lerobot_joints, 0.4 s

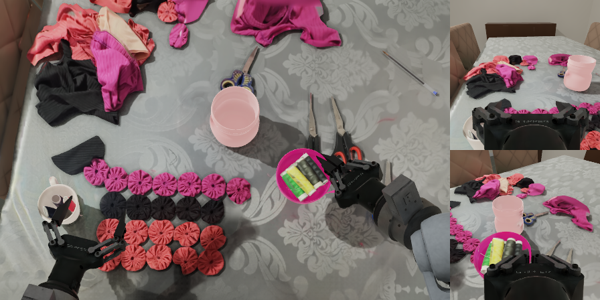R joints -71 50 23 113 16 -40 -34, 479 -167 125, 60 54 -59, 69 -72 5, 4. L joints 58 -15 52 -128 -44 -24 -58, 367 215 110, 92 -14 -36, -15 -99 0, 98. Camera 147 -26 1137, 31 3 -95, 9 -100 0
{"right_j1.pos": -71.3, "right_j2.pos": 50.2, "right_j3.pos": 22.6, "right_j4.pos": 113.5, "right_j5.pos": 16.0, "right_j6.pos": -39.7, "right_j7.pos": -34.0, "right_grip.pos": 4, "left_j1.pos": 57.6, "left_j2.pos": -14.9, "left_j3.pos": 52.3, "left_j4.pos": -128.3, "left_j5.pos": -44.1, "left_j6.pos": -23.8, "left_j7.pos": -58.0, "left_grip.pos": 96}

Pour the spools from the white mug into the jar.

{"right_j1.pos": -43.2, "right_j2.pos": 49.6, "right_j3.pos": 4.3, "right_j4.pos": 96.7, "right_j5.pos": 14.5, "right_j6.pos": -34.6, "right_j7.pos": -47.6, "right_grip.pos": 0, "left_j1.pos": 64.0, "left_j2.pos": -1.3, "left_j3.pos": 57.5, "left_j4.pos": -126.1, "left_j5.pos": -43.8, "left_j6.pos": -39.1, "left_j7.pos": -50.1, "left_grip.pos": 95}
